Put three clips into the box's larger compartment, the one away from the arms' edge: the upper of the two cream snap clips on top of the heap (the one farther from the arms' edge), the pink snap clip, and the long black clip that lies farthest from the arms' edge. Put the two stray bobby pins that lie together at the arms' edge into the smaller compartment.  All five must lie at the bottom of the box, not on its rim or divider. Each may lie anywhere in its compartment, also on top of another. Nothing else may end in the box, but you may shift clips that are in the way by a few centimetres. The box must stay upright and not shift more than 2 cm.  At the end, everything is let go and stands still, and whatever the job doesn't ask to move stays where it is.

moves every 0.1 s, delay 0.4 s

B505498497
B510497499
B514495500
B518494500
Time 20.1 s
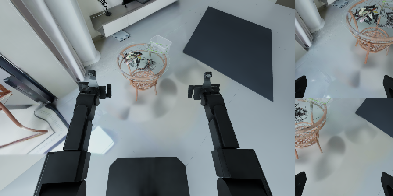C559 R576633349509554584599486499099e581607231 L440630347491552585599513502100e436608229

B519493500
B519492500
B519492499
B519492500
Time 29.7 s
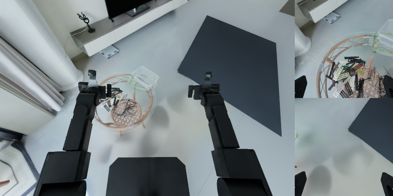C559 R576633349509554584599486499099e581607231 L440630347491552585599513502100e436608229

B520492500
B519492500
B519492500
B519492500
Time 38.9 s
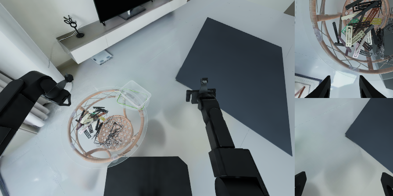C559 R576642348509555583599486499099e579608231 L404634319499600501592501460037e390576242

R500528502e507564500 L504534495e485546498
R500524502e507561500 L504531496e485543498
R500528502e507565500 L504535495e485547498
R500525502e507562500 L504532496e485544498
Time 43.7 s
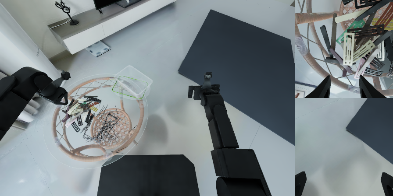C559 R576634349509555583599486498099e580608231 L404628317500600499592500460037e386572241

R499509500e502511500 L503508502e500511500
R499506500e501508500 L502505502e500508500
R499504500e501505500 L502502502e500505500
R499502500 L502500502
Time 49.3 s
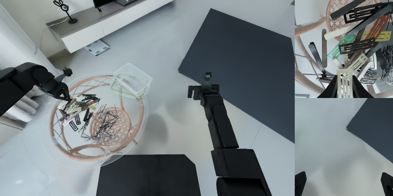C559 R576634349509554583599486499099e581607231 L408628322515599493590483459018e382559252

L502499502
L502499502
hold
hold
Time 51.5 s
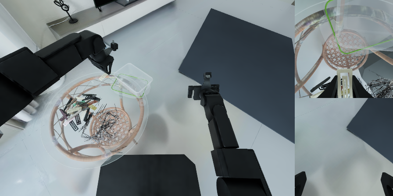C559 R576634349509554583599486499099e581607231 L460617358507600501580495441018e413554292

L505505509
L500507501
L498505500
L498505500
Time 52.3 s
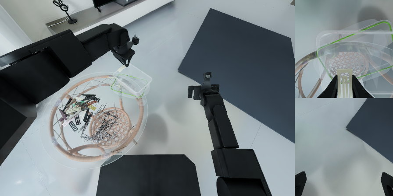C559 R576634349509554583599486499099e581607231 L475617369504600504577500436018e431550303

L501502499
L501502499
hold
L501502499
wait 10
L503510500
L506519500500501500490
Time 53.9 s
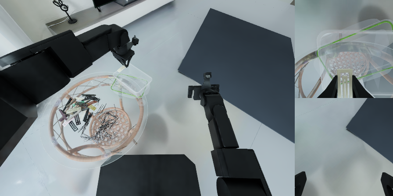C559 R576634349509554583599486499099e581607231 L475618369503600504577500436018e432550303

L505535497
L501545497
L496543497498499502490
L492535499498498502490
L493525501
L493521501499498501490
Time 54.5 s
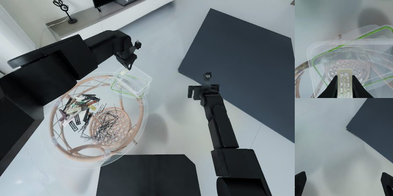C559 R576634349509554583599486499099e581607231 L478628369505600505575500434018e438553304

L494514500499498501514
L494507499498498502512
L496501501499499501511
L497499502
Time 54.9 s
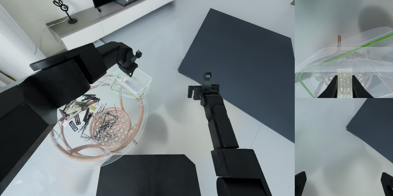C559 R576634349509554583599486499099e581607231 L478639369505600505575500434018e445555304

L499498502
L499498502
L499497502
L498498502
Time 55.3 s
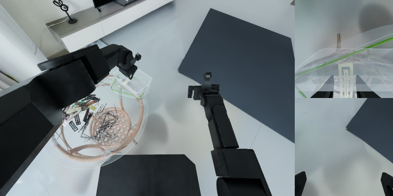C559 R576634349509554583599486499099e581607231 L477642368503600503576499435028e448555305

L498499502
L499499502
L499498502
L499499502
L499498502
L499498502
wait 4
L500491500
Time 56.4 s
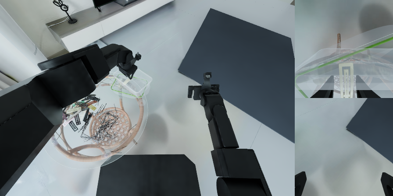C559 R576634349509554583599486499099e581607231 L477641369503600503576500435028e448555305

L500481500
L503464501
L503452502
L500454502503501497500
L497463499503501497500
L480482489501497498500
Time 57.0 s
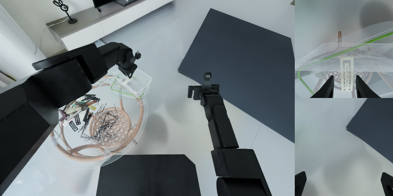C559 R576634349509554583599486499099e581607231 L475636368500600501577500436028e443554304

L467494484500494499500
L450504475499491499500
L442513467497490499500
L438514464497490499500e445503467
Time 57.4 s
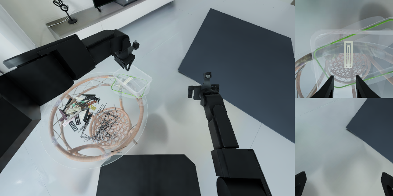C559 R576634349509554583599486499099e581607231 L473621368501600504578501438028e429552301

L438510468498489499500e450497467
L438508469499491501500
L440512466498490500500
L440514464498489500496
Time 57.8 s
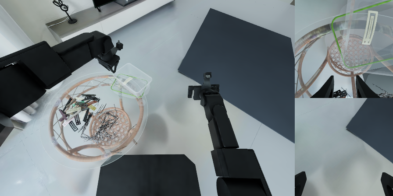C559 R576634349509554583599486499099e581607231 L451622359503600502587499451028e412552292

L437510467498489500500
L440510469498489500500
L442512471499488500500
L457522475498492499500
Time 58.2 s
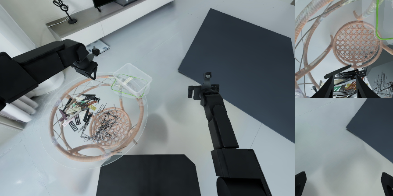C559 R576634349509554583599486499099e581607231 L426624348500600502593501463027e395550279

L467530480498494500500
L480533488498496500500
L489533490498498500500
L497522494
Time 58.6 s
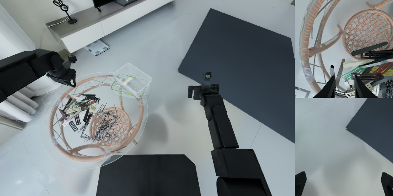C559 R576634349509554583599486499099e581607231 L405627338500600502597500475024e386549269

L503514494
L503509494
L502508495
L502508495
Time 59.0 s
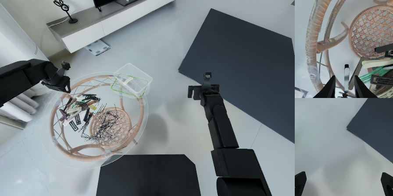C559 R576634349509554583599486499099e581607231 L399635336500600502598500479024e385550267

L502508495
L502507495
L501505497
L500502499
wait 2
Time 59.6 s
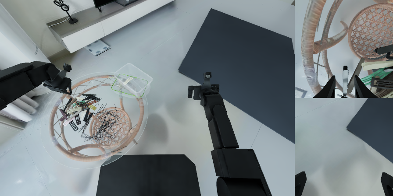C559 R576634349509554583599486499099e581607231 L400637335500600501598500479024e386551267

L500507500
L500514500
L500516498
L498515497
L497511496
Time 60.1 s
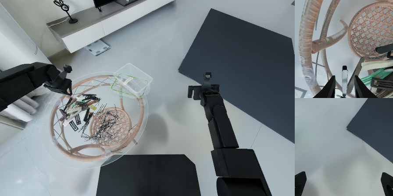C559 R576634349509554583599486499099e581607231 L400638335500600501598500479024e387552267

L497510495
L498508493
L498506492
L498503491
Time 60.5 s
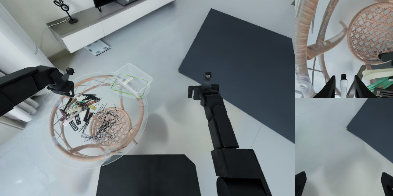C559 R576634349509554583599486499099e581607231 L400643335501600501598500479024e388554268

L496501490
L497500493
L494498496
L495498498
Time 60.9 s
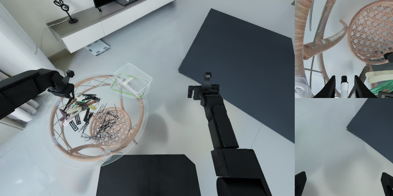C559 R576634349509554583599486499099e581607231 L400645333500600500598500480024e388555267

L496498498
L495498498
L496498498
L496498498
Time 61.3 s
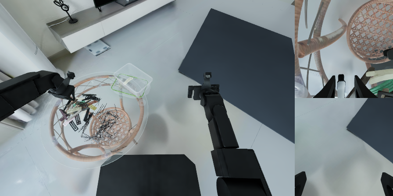C559 R576634349509554583599486499099e581607231 L400646332501600500598499479024e388555266

hold
hold
hold
hold
hold
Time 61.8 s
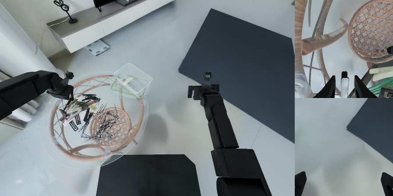C559 R576634349509554583599486499099e581607231 L399645331500600500598500479024e387555266

L500500500500500500476
L500501500500500500476
L500501501500501500489
L500501501500500500494
L500501501500500500493
L501501501500500500493
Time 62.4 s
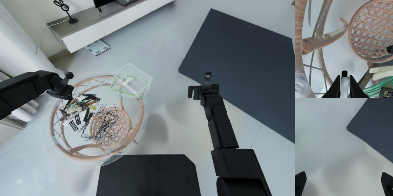C559 R576634349509554583599486499099e581607231 L399645331500600500598500479008e387555266

L502498507
L504496513
L503491519
L508486524
L507471520
L504459513
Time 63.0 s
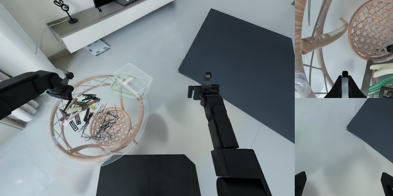C559 R576634349509554583599486499099e581607231 L398645331500600499598500479008e387554267

L505458510503501499493
L501461510504501499493
L502476508
L503487508
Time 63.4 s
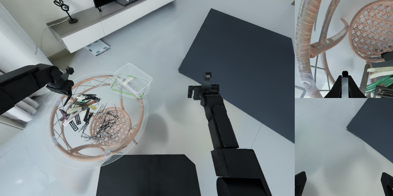C559 R576634349509554583599486499099e581607231 L400638335499600497598500479008e388552269

L502493506
L502493506
L502494506
L502494506
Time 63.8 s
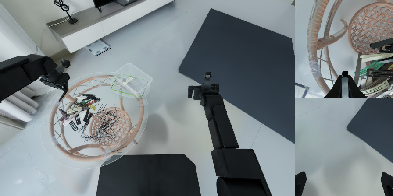C559 R576634349509554583599486499099e581607231 L400630336499600499598500478008e385548267

L501494505
L501496504
L500498502
L500500500
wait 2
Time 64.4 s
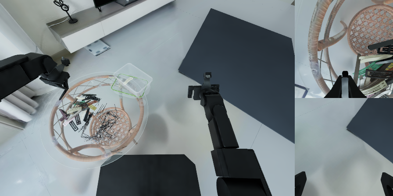C559 R576634349509554583599486499099e581607231 L401628338500600500598500478008e385548267

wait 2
L507496502
L515492504
L533484511
L547480516
L565481521501507498493
L573485522501511498493
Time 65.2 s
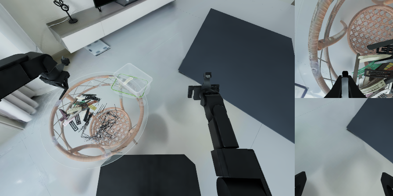C559 R576634349509554583599486499099e581607231 L402627338499600499598501480008e386548268

L572493522501513499493e531499537
L570499520500515500493e535497538
L567502518500515502493
L567505519500514501493
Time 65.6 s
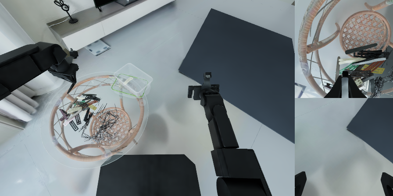C559 R576634349509554583599486499099e581607231 L420618345501600500597499477008e391548275

L565507517499513501493
L562505520499513502493
L561504520499513502493e554491533
L560504520500512502493e557489531
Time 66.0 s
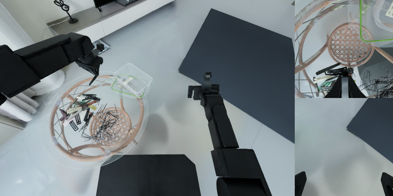C559 R576634349509554583599486499099e581607231 L447617353502600501591499458008e405548289

L547505517500510503493
L538508514500508502493
L521520509500504502493
L510527507
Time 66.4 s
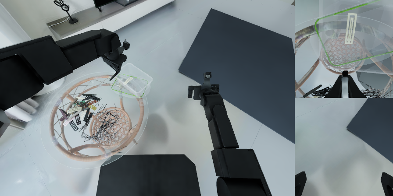C559 R576634349509554583599486499099e581607231 L472617360502600500581498441008e422547300

L502539502
L499550497498500503493
L498552491497500503493
L497545491497499503493
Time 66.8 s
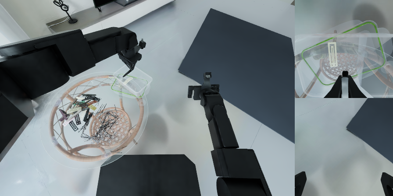C559 R576634349509554583599486499099e581607231 L484620365503600502576499435008e437547305

L497533494498499502493
L498528496
L499522494498500502514
L499517492498500503511
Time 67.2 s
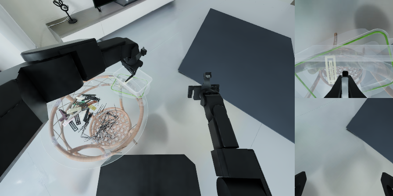C559 R576634349509554583599486499099e581607231 L484634366502600501576499435008e444551306

L500512493499501502510
L501510493
L501510493
L500510493
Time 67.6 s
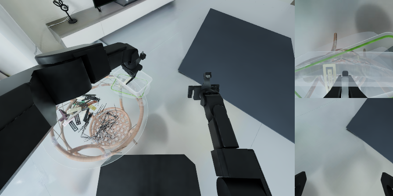C559 R576634349509554583599486499099e581607231 L483638366502600501577499436017e449553306

L501509494
L503505497
L503501499
hold
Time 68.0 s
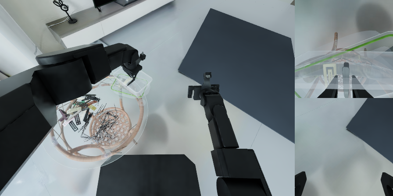C559 R576634349509554583599486499099e581607231 L483640365501600501577500436018e449553306

hold
L498501501
hold
hold
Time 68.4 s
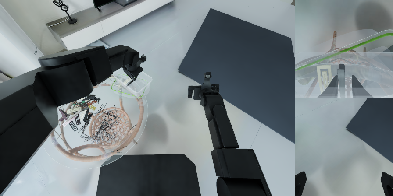C559 R576634349509554583599486499099e581607231 L484641365500600500576500435018e449554305

L500491500
L500482500
L503464501
L499451505
L497447507503501497500
L497453503503501497500
L487473489
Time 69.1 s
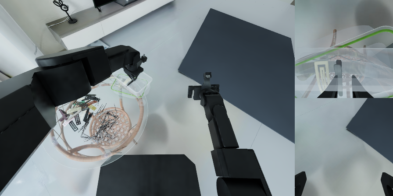C559 R576634349509554583599486499099e581607231 L483638362497600497576500436018e445552305

L478484482501500498500
L463493471501498498500
L457501461
L452506452499500498507e439498469
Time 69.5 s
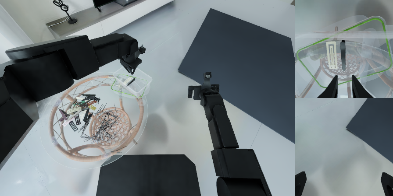C559 R576634349509554583599486499099e581607231 L481623361498600500576501435018e432548303

L453504453499500498507e443493467
L452500454500500500506
L453502454
L452506451499500499504
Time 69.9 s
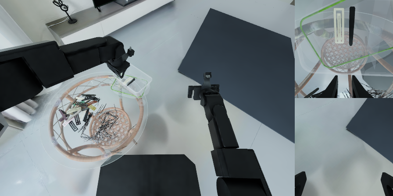C559 R576634349509554583599486499099e581607231 L464623349500600500579500439020e413548295

L451505452
L450503453500499500505
L450503453500498500500
L450504452499498500505
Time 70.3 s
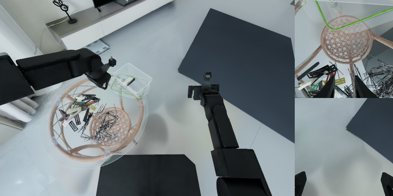C559 R576634349509554583599486499099e581607231 L445624332500600500580500440026e394544280

L450504452
L452506455499499500500
L454509457498498501500
L464518467
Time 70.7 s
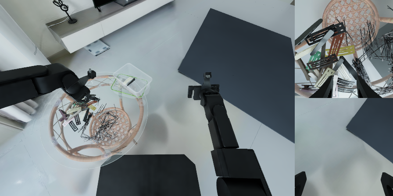C559 R576634349509554583599486499099e581607231 L426626315501600501582500442031e380539264

L475525475e495504484
L485527486e500512494
L490525494
L496512505
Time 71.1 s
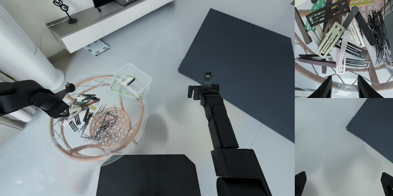C559 R576634349509554583599486499099e581607231 L409629300500600501582501443033e373534251

L501505503
hold
hold
hold
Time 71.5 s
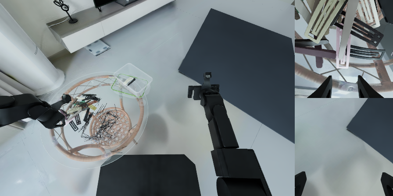C559 R576634349509554583599486499099e581607231 L405638295499600500583500444033e373536248

hold
hold
hold
L501500502
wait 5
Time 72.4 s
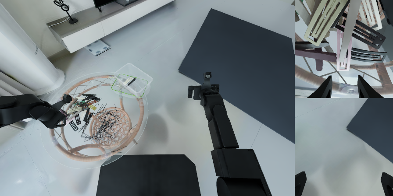C559 R576634349509554583599486499099e581607231 L405638296499600500583500444033e373537249

hold
L498507500500502500500
L497512500501505500500
L495516498500504500500
L496515496
L496514495
L498512496
L499510495
L498508496
